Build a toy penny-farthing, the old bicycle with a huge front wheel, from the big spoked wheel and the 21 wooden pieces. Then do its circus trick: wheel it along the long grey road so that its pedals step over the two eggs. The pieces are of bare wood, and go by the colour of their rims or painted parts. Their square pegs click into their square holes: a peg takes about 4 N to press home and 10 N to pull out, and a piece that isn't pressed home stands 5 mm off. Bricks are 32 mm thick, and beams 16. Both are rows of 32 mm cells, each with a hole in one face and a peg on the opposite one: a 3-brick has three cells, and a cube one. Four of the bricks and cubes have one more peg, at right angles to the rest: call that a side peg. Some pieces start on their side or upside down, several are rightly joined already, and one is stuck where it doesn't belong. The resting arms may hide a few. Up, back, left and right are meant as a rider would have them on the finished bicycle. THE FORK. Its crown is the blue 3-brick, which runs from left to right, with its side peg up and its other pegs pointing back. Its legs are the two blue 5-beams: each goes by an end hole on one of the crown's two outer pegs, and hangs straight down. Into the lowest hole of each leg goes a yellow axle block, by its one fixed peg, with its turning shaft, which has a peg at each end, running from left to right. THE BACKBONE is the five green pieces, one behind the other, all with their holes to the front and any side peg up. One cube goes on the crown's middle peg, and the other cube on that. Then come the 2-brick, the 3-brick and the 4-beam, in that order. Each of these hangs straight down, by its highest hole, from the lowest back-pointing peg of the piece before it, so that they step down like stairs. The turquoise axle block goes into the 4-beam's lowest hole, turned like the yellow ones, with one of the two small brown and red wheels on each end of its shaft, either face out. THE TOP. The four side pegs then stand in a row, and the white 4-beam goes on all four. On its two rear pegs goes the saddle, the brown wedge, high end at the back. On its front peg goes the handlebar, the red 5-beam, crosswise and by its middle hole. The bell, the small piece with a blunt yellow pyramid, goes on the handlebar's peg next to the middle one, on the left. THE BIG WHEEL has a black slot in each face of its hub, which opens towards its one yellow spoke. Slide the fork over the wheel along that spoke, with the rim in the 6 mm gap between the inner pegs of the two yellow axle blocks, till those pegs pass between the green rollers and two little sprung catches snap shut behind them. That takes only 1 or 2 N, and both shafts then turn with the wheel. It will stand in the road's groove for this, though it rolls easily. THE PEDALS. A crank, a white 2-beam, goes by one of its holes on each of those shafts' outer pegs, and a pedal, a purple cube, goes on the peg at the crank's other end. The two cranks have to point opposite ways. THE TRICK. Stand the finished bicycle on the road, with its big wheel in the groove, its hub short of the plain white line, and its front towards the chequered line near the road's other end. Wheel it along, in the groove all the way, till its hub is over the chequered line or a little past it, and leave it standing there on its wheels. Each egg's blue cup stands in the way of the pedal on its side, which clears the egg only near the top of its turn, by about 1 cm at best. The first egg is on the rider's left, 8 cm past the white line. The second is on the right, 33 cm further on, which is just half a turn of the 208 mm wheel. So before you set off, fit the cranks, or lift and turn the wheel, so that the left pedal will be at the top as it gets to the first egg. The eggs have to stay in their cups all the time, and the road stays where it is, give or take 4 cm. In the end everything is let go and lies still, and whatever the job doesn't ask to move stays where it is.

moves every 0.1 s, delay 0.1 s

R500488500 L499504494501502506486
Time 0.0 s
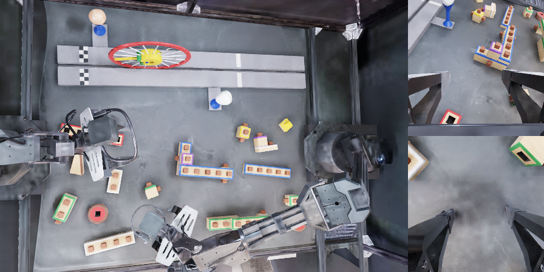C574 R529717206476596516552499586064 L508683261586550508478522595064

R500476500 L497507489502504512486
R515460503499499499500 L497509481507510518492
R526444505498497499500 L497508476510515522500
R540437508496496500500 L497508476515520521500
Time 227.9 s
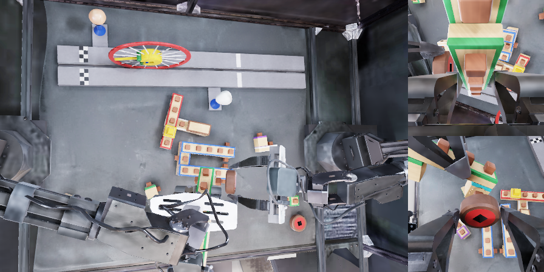C574 R556654239423564504507503600051 L541651235543589516590457495031

R498497500521489499490
R497498500509496500490
R494500501
R493501501
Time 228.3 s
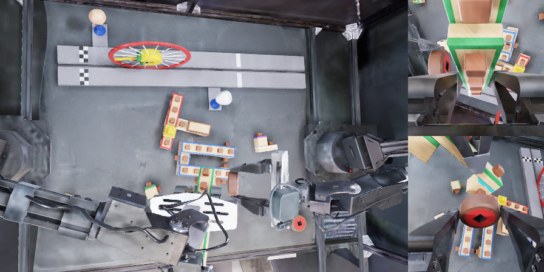C574 R557653238423563508495481598051 L541651235543589516590457495031

R491501500
R490500501
R492499501
R494498502
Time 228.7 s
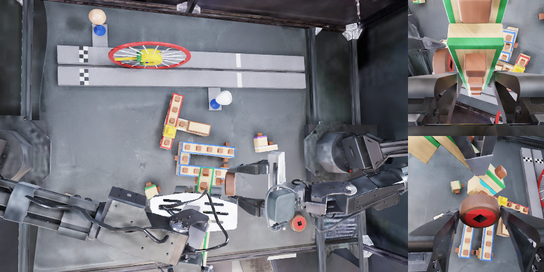C574 R556654238423564508494480598051 L541651235543589516590457495031

R495498502
R495499502
R495498502
R495499502
R497499502
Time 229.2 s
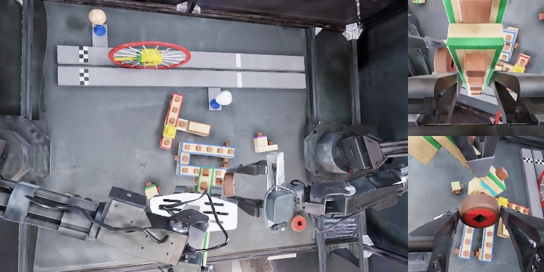C574 R555654237423564508494480598051 L541651235543589516590457495031

R498499502
R498499502
R499499502
hold
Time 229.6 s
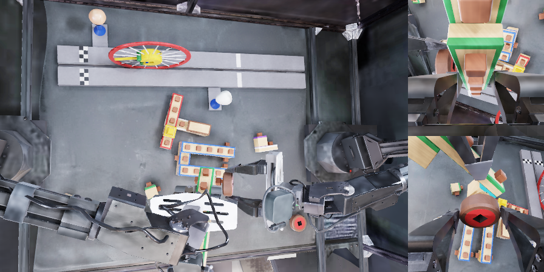C574 R554654238423563509494480598051 L541651235543589516590457495031

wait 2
R500501501
R500501502502500500490
R500501502
R500502501
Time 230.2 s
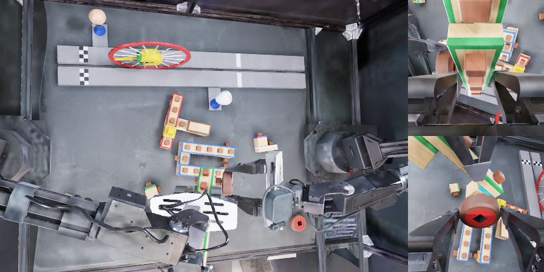C574 R554654238423563509494479598051 L541651235543589516590457495031

hold
R501502499
hold
hold
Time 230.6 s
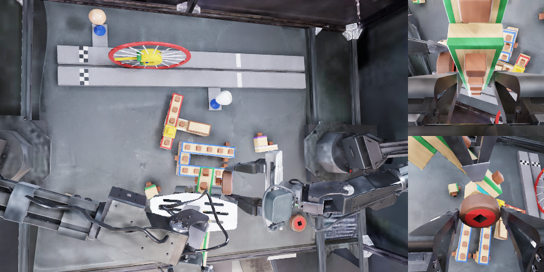C574 R554654239423563510495478597051 L541651235543589516590457495031

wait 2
R500501499
R500502499
R499502499
R497503499
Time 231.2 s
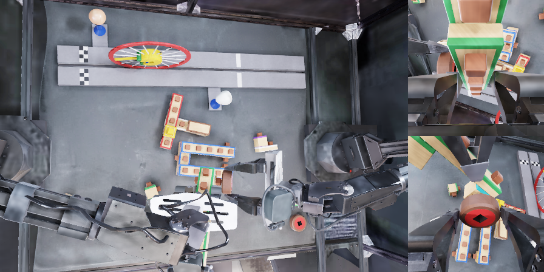C574 R554654239423563510495478597051 L541651235543589516590457495031

R497502499
R496501499
R495500500
R495501500
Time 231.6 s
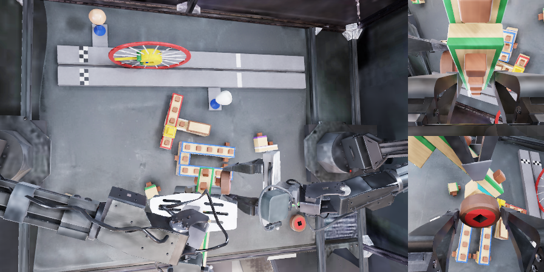C574 R553655239423563510494478597051 L541651235543589516590457496031

R496499501
R497498500
R497498501
R497498501
R497498501
R497499501
R497498501
R497498501
R497499501
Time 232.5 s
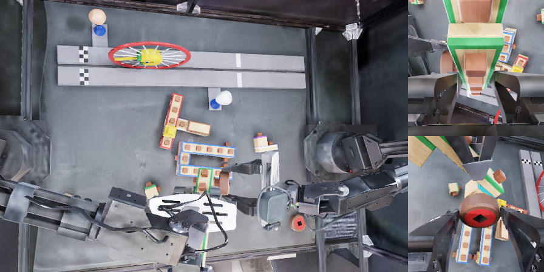C574 R553656238423563510494478597051 L541652235543589516590458496031

R497499501 L502499500
R498499501 L502499500
R498499501 L502499500
R498500501 L502499500
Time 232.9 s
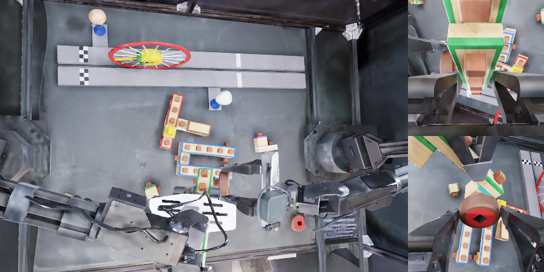C574 R553655238423563510494478597051 L541652235542589516591458496031

R498499501 L502499500
R498500502 L502499500
R498500501 L502499500
R498500502 L502499500
R498500502 L502499500
R498499502 L502499500
R498499502 L502499500
R498498501 L502499500
R498497502 L502499500
R498497502 L502499500
R498496502 L502499501
R498496502 L502499501
R498497502 L502499501
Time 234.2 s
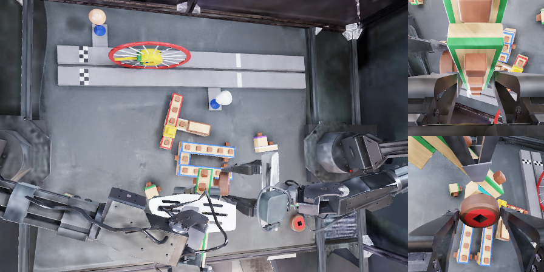C574 R553655238423563509494479598051 L541652235542589516590458495031

R498497502 L502499501
R498497502 L502499501
R498496502 L502499501
R498496502 L502499501
R498497502 L502499501
R498497502 L502499501
R498497502 L502499501
R498497502 L502499501
R498497502 L502499501
R498497502 L502499501
R498497502 L502499501
R502495501 L502499501
R505494501 L502499501
R508492500 L502499501
R511492500
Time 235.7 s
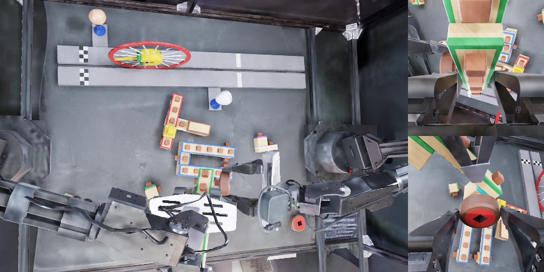C574 R553654238423563510495479598051 L541651235543589516590457495031

R509494499
R507497498 L498501501
R506499498 L497502500
R506499498 L498501500
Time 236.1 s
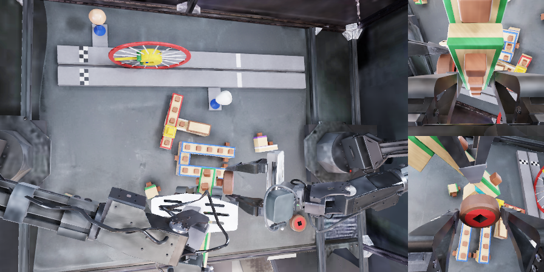C574 R554653239423563510496479598051 L542651235544588516590456495031

R505499499
R505499499 L499501499
R504499499
R502500499
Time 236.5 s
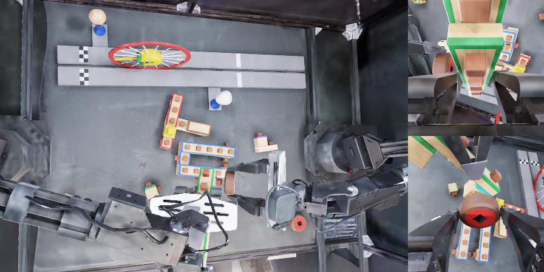C574 R555653239423563510495478598051 L541651235544589516590457495031

hold
hold
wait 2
R501500500487506501490
R501500500475513502490
